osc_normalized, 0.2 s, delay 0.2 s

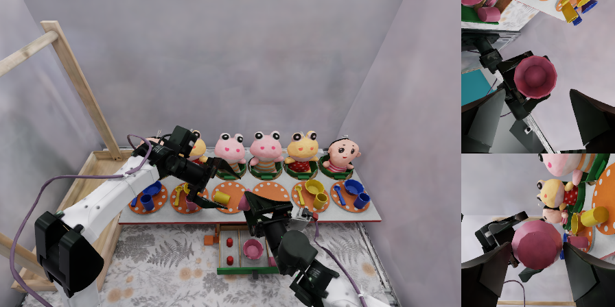R 285 -96 259, 97 26 0, 0 1 -100, 68. L 309 -37 277, -2 -79 -61, 75 -42 51, 88. Camera -68 -24 810, 70 -3 -71, -1 -100 3

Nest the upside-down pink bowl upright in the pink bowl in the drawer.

[0.000, 0.001, 0.009, 0.008, -0.004, -0.001, 0.39, -0.015, -0.058, -0.025, -0.002, -0.001, -0.003, -1.00]
